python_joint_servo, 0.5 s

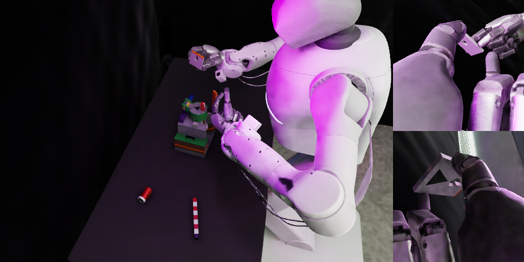R joints 25 -46 50 104 -65 -24 26, 449 -81 319, 24 97 10, -94 26 -23, 46, tips -53 -66 202, -51 -124 202, -28 -77 98, -6 -78 91, 12 -85 82. L joints 46 -81 21 131 16 4 -5, 317 66 315, 2 -89 45, 34 -42 -84, 38, tips -50 73 197, -48 120 197, -26 79 99, -6 81 93, 13 87 83. Camera 227 890 994, 16 -67 -72, -97 -22 0
right.servo_j([0.438, -0.799, 0.867, 1.816, -1.135, -0.411, 0.453])
right.gripper.move(0.046)
right.move_thumb(-0.053, -0.066, 0.202)
right.move_index(-0.051, -0.124, 0.202)
right.move_middle(-0.028, -0.077, 0.098)
right.move_ring(-0.006, -0.078, 0.091)
right.move_little(0.012, -0.085, 0.082)
left.servo_j([0.797, -1.420, 0.366, 2.278, 0.273, 0.071, -0.080])
left.gripper.move(0.038)
left.move_thumb(-0.050, 0.073, 0.197)
left.move_index(-0.048, 0.120, 0.197)
left.move_middle(-0.026, 0.079, 0.099)
left.move_ring(-0.006, 0.081, 0.093)
left.move_little(0.013, 0.087, 0.083)

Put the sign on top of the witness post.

right.gripper.move(0.040)
right.move_thumb(-0.054, -0.066, 0.202)
left.servo_j([1.221, -1.330, 0.289, 2.089, -0.172, 0.350, -0.114])
left.gripper.move(0.040)
left.move_thumb(-0.050, 0.074, 0.197)
